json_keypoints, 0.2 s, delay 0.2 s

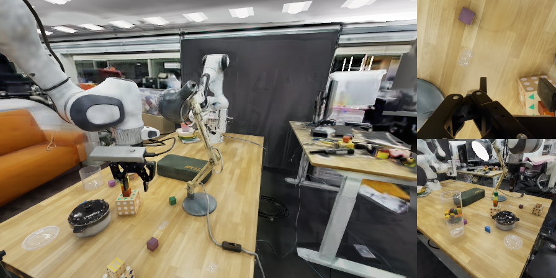R 504 -41 170, 0 0 -100, -48 88 0, 62. Camera 200 -494 515, 82 47 -32, 50 -86 2
{"arm": {"points": [505.0, -41.0, 290.1, 524.2, -76.6, 169.9, 484.7, -4.7, 170.3]}}

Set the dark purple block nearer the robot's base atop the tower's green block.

{"arm": {"points": [471.0, -134.3, 206.6, 475.4, -174.7, 86.4, 464.6, -92.8, 86.8]}}
